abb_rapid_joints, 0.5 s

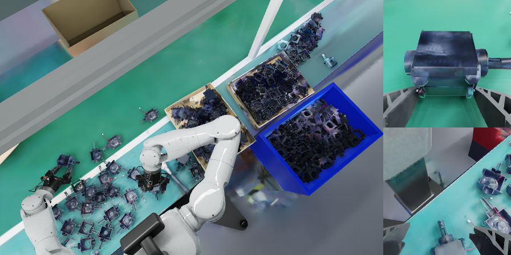R joints -15 -31 1 -128 29 14 69, 180 -45 165, -44 44 -79, 71 70 0, 69. L joints 42 -47 -32 -45 -40 5 -44, 596 278 19, 56 -56 -61, -71 -71 0, 55. Camera 61 -172 1260, 22 -18 -96, -62 -78 0
T_ROB_R: MoveAbsJ [-15.1,-30.7,1.1,-128.3,29.0,14.3,69.3], vmax, fine, tool0;
T_ROB_R: g_MoveTo 69.4;
T_ROB_L: MoveAbsJ [41.7,-46.8,-31.8,-44.8,-40.0,5.3,-44.1], vmax, fine, tool0;
T_ROB_L: g_MoveTo 54.5;

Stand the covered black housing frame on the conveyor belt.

T_ROB_R: MoveAbsJ [-15.0,-30.7,1.0,-128.3,29.0,14.3,69.3], vmax, fine, tool0;
T_ROB_R: g_MoveTo 69.6;
T_ROB_L: MoveAbsJ [42.2,-46.5,-32.0,-45.5,-40.1,5.8,-43.3], vmax, fine, tool0;
T_ROB_L: g_MoveTo 69.7;
